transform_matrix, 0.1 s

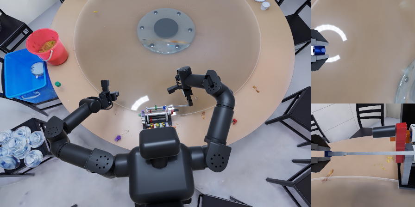R 364 -259 179, -68 -25 -68, 71 0 -71, 12. L 516 281 132, 57 -22 -79, -14 -98 17, 18. Camera 10 4 1258, 33 -1 -94, -9 -100 -2
right matrix: -0.177 0.708 -0.684 0.364 0.968 0.000 -0.251 -0.259 -0.177 -0.707 -0.685 0.179; gripper: 0.012
left matrix: 0.811 -0.143 0.568 0.516 -0.018 -0.976 -0.219 0.281 0.585 0.167 -0.793 0.132; gripper: 0.018

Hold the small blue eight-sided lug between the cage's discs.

right matrix: -0.177 0.707 -0.684 0.364 0.968 0.000 -0.251 -0.259 -0.178 -0.707 -0.685 0.179; gripper: 0.000
left matrix: 0.814 -0.228 0.534 0.512 -0.071 -0.952 -0.298 0.257 0.577 0.204 -0.791 0.146; gripper: 0.000
